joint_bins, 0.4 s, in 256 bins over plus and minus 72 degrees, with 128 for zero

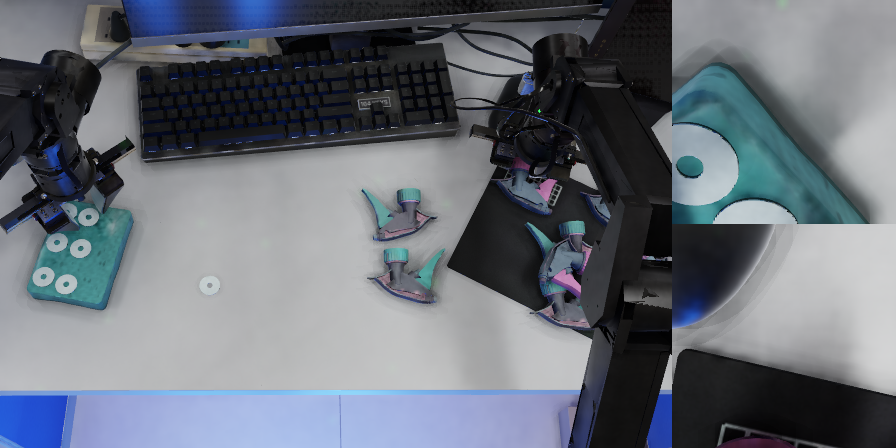R joints -3 129 107 -54 1 12, 488 -341 23, 19 -5 -98, -27 -96 0, 31. L joints -11 121 99 -65 0 -51, 406 222 42, -1 0 -100, 64 -77 0, 32. Camera -8 -12 870, 43 -8 -90, -3 -100 7

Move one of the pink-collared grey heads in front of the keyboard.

128 128 128 128 128 128 51 128 129 127 130 128 128 56
